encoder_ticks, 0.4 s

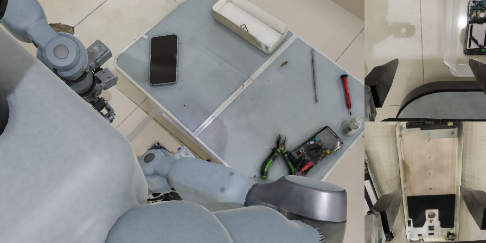R joints -15 65 -94 97 131 23 55, 177 -68 20, 9 -1 -100, -16 -99 0, 71. L joints -4 -30 92 -135 -127 0 -66, 177 181 222, 5 0 -100, -3 -100 0, 83. Camera 33 -239 1126, 28 24 -93, 66 -75 0
1873,2792,978,3155,3537,2310,2677,71,1999,1707,3093,511,601,2047,1297,83

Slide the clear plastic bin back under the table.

1872,2796,977,3149,3535,2307,2676,84,1999,1707,3093,511,601,2047,1297,85
